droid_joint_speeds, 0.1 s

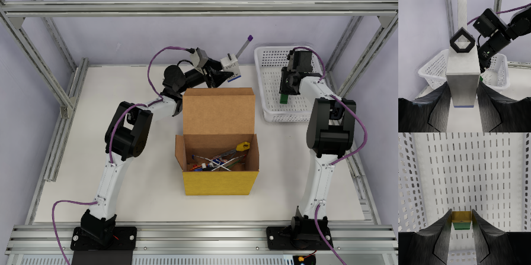R joints -4 128 99 -19 0 1, 561 -339 70, 66 -3 -75, -7 -100 -1, 28. L joints -27 141 102 63 43 -15, 521 -94 235, 29 -91 29, -95 -32 -3, 34. Camera -167 1 954, 51 1 -86, 0 -100 -1

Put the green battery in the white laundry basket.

[0.00, -0.01, -0.01, 0.01, -0.01, 0.01, 0.80, 0.00, 0.00, 0.00, 0.00, 0.00, 0.00, 1.00]
